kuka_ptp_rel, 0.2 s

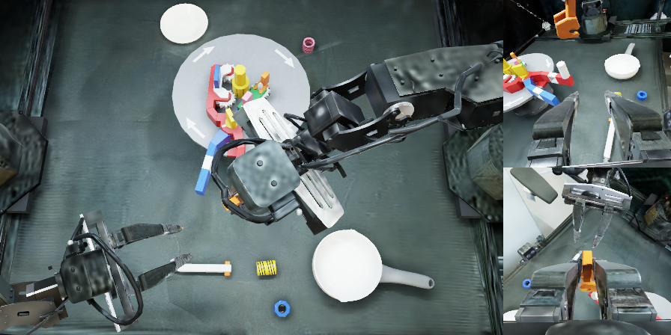R joints 12 -4 8 13 40 -34, -137 2 281, -30 66 -69, 80 57 20, 10. L joints -53 8 32 85 69 -118, -171 79 182, 39 -88 -28, -92 -36 -15, 30. Camera -263 -23 776, 33 1 -95, 2 -100 0

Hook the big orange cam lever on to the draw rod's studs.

R: PTP_REL {A1 2.26, A2 -0.01, A3 -0.79, A4 -4.16, A5 3.13, A6 -10.53}
R: GRIP(0.0)
L: PTP_REL {A1 3.44, A2 -0.67, A3 -1.50, A4 -10.76, A5 -9.28, A6 13.47}
L: GRIP(29.6)
